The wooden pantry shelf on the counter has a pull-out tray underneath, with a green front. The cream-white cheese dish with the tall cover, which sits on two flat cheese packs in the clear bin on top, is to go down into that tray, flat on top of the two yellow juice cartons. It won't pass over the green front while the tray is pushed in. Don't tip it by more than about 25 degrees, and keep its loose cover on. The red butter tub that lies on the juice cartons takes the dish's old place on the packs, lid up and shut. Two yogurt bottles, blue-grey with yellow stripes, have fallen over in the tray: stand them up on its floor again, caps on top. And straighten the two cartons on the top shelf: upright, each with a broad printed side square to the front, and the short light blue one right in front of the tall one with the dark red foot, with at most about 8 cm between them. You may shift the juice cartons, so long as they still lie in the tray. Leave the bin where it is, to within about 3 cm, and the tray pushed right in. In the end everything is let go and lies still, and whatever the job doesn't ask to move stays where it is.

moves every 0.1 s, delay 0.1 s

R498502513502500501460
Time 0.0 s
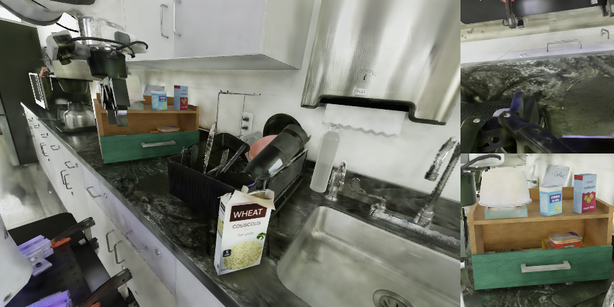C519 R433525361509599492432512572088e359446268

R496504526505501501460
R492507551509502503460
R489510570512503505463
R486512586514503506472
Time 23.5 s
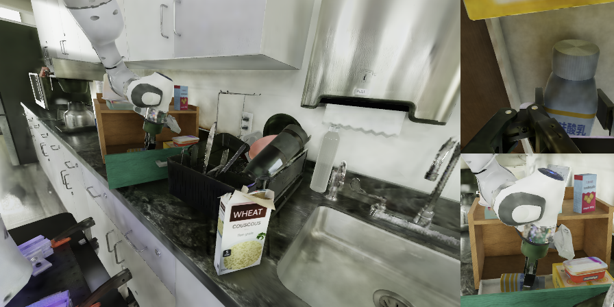C519 R413571441472595509544522413052e406439342

R518439470495494469490
R523443466500494457490
R523445465508493452490
R514454475515492454490
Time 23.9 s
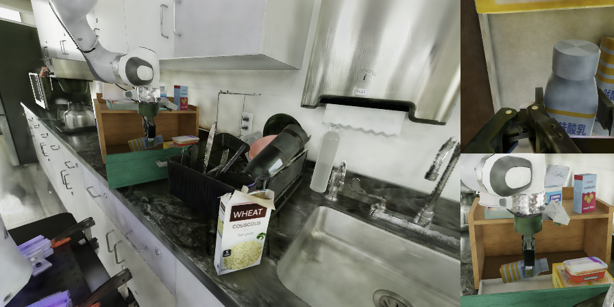C519 R419557435495600505554506416051e400433331

R507462483519490458490
R499475495521489465490
R496485505523488469490
R496493513523488476490
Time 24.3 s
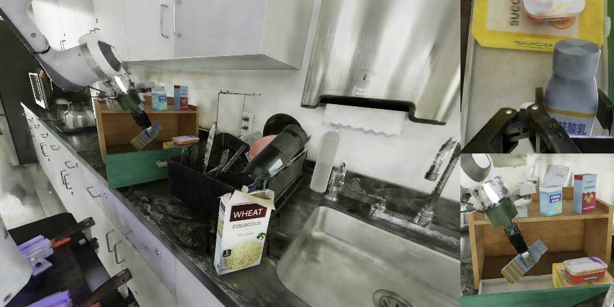C519 R424545429545587523563488423051e389429314

R496497519522489481490
R495499524522488485490
R495500529522487488490e503502519
R493505535523485491490
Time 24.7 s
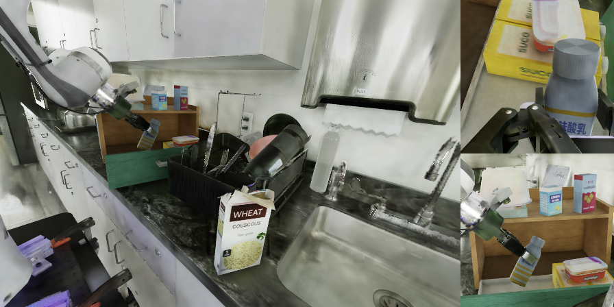C519 R425544431559568543568486428051e386429312

R493506531518488497490
R493509535519487497490
R493510542521485496490
R491512550524482495490
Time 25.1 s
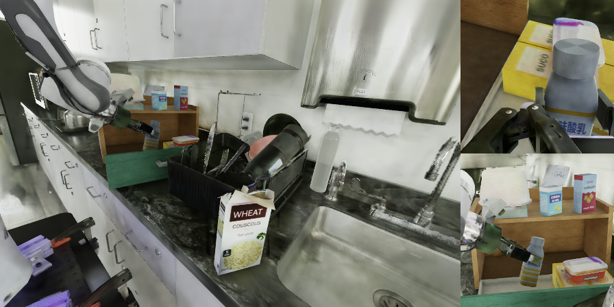C519 R425546436558552563577489437051e387430317

R488519554525482496490
R486525556524482497490
R484533547517487501490
R484539537511493504490
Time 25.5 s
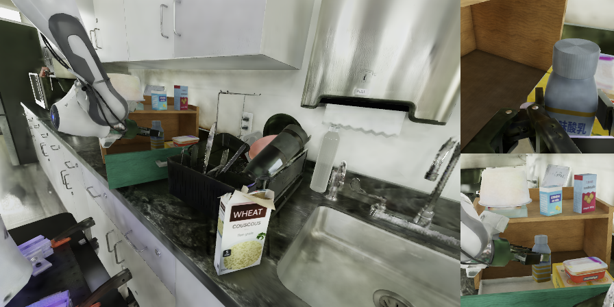C519 R424549449547526585588493453051e398433330

R489534527506497505490
R494526521504499504490
R496516517503500504490
R497508515502500503490
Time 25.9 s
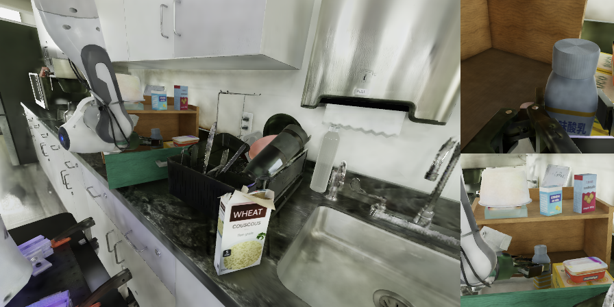C519 R422558453542522588590497457051e407439342

R497502513502500503490
R497501512502500503490
R497501511501500503490
R497501510
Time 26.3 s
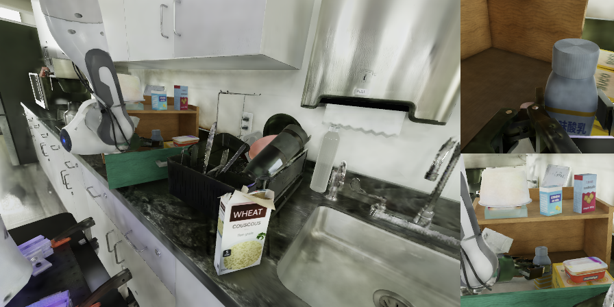C519 R422559454542521588590497457051e409440344

R497502509
R498503506
R499504503
R500503501
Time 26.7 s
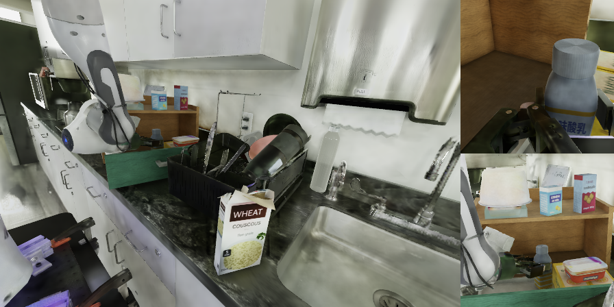C519 R421559457542521588590499457051e409441345

hold
hold
hold
R500500498
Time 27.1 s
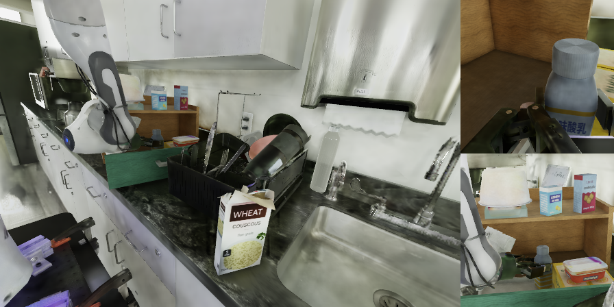C519 R421560457542521588590500457051e409441345

R500500498
R500500498
R500500498
R500500498
R500500498
R500500498500500500517
R500500497500500500517
R495496486500500500517
R490491475500500499512
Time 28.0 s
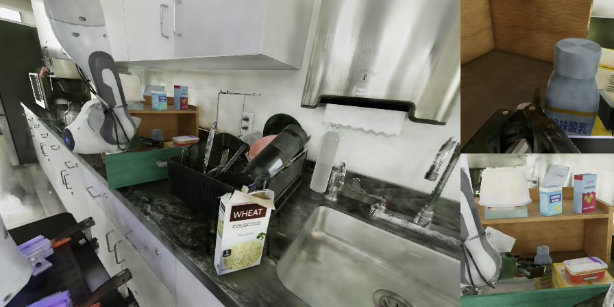C519 R421560457542522588590500457060e408441345

R486483459502504502500
R484477446504508505500
R497474442512521517500
R511474442519532526500
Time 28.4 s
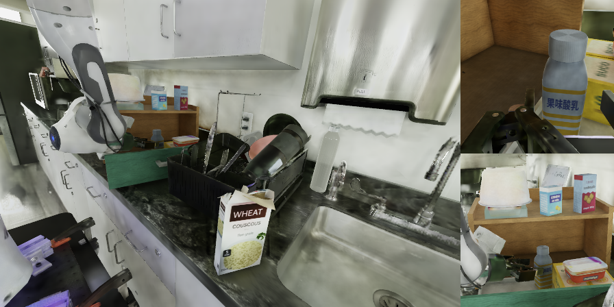C519 R417559448545524586588505453068e404438340

R523476444525541532500
R528479447528545534500
R529483449530547534500
R528486451530547533500
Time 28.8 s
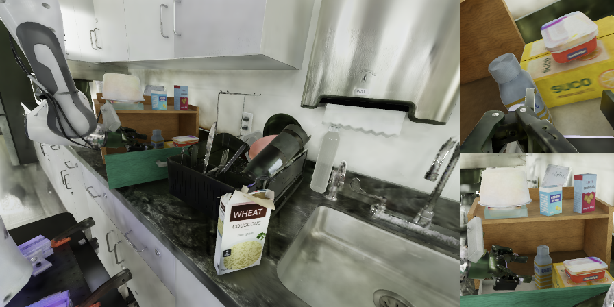C519 R423554433568527568554543428068e394433331

R525490454531548533500
R521492459531548533500
R514494467531548533500
R510496473531548533500
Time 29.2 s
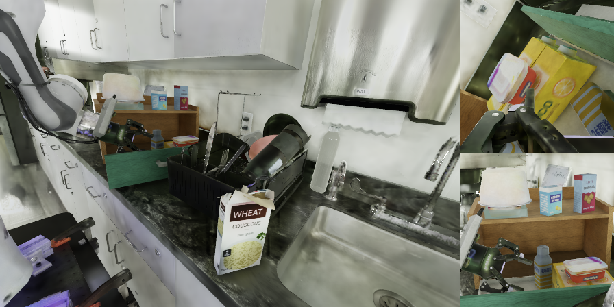C519 R429552419583539539496575434068e388431324

R506498482531548533500
R503500488531548533500
R499503494530549533500
R496506497529549533500
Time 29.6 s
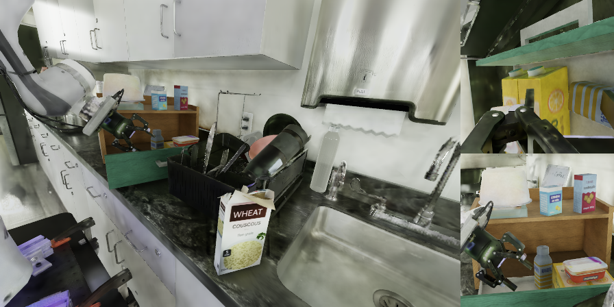C519 R429552415578560516444579476068e386430318

R493509500528550533500
R492511501527550533500
R492512501526551533500
R492513500524551533500
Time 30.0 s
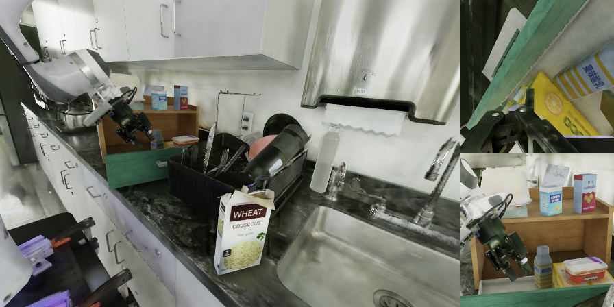C519 R426552417556583505421551534068e386430317

R493514497522549531500
R494515495519546529500
R496515491514537523500
R496516487509529518500
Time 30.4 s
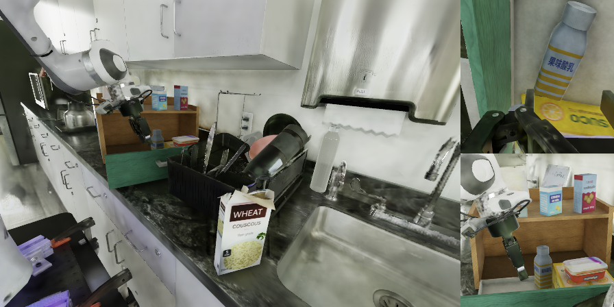C519 R424553421529595509439511578068e388430316

R496515485503518511500
R495513484499510506500
R495512484496504503500
R495511484495502502500
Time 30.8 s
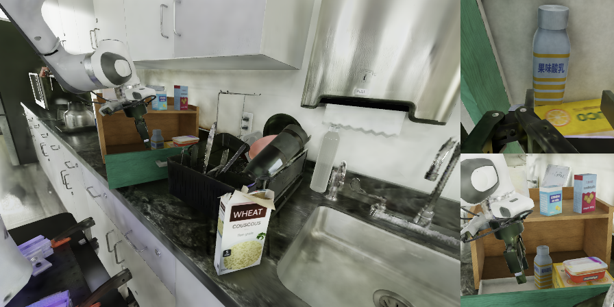C519 R424554422520597514454497589068e389430315

R496512484495501502500
R496512484495500502500
R496510485495500501500
R497507489496499501500
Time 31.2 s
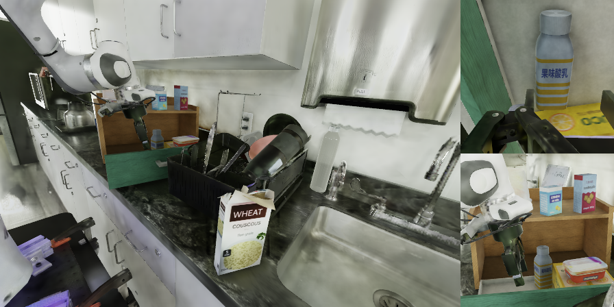C519 R423556420519597512456497590068e388430315

R498503493497499500500
R499500497
hold
R501498501
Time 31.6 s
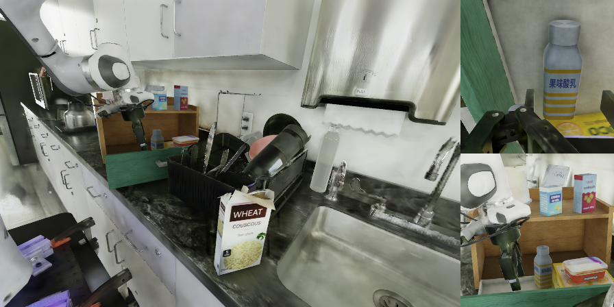C519 R423558417519598510456500590068e388430315

R502498501
R502499501
R501499501
hold
